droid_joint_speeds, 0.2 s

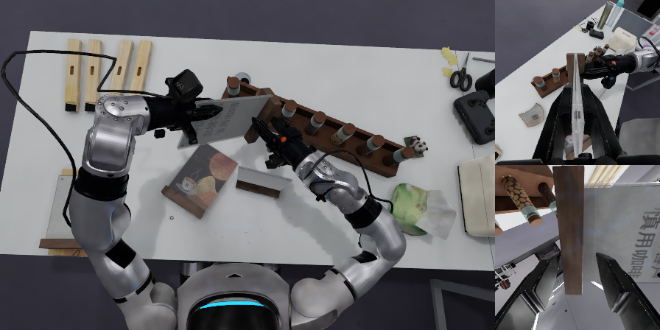R joints -57 -68 40 -15 -52 -21 27, 378 -70 257, 77 54 -34, -31 79 53, 46. L joints -112 46 -64 46 -66 64 -61, 367 29 351, 31 -78 -55, -86 -48 19, 6. Camera 155 2 849, 20 -5 -98, -2 -100 5

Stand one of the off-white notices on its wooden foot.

[0.10, -0.22, -0.10, -0.16, 0.14, -0.01, -0.05, 0.34, -0.01, 0.00, 0.00, 0.01, 0.01, 0.00, -0.02, 1.00]
